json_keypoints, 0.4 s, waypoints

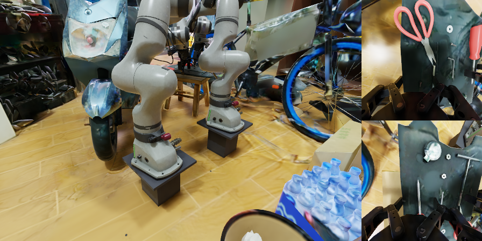R 462 -543 398, -10 23 -97, -38 89 26, 88. L 391 -355 398, 7 -25 -97, 28 -92 25, 88. Camera -575 591 727, 65 -60 -47, -68 -73 0
{"right": {"points": [473.8, -571.5, 514.5, 482.0, -591.5, 384.6, 441.4, -495.1, 412.3]}, "left": {"points": [383.2, -325.9, 513.5, 406.3, -405.5, 411.3, 375.6, -305.4, 383.7]}}

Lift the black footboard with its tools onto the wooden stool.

{"right": {"points": [518.8, -601.4, 498.8, 524.6, -616.9, 368.3, 483.6, -522.2, 399.8]}, "left": {"points": [427.7, -378.4, 505.2, 453.2, -461.4, 406.3, 422.1, -362.7, 374.6]}}
